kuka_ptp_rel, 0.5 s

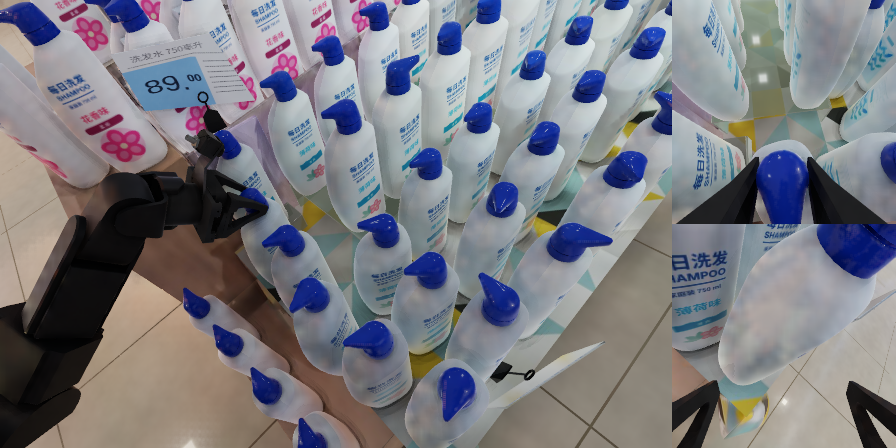R joints -12 -11 -27 -116 15 56 61, 444 -229 135, 80 0 -60, 29 -87 39, 99. L joints 45 -13 -18 76 31 -11 -68, 633 135 219, 66 -36 -65, -47 -88 2, 36. Camera 440 -205 597, 43 42 -80, 46 -86 -21

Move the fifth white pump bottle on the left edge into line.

L: PTP_REL {A1 0.01, A2 -0.07, A3 -0.13, A4 0.11, A5 0.05, A6 0.15, A7 0.16}
L: GRIP(0.0)
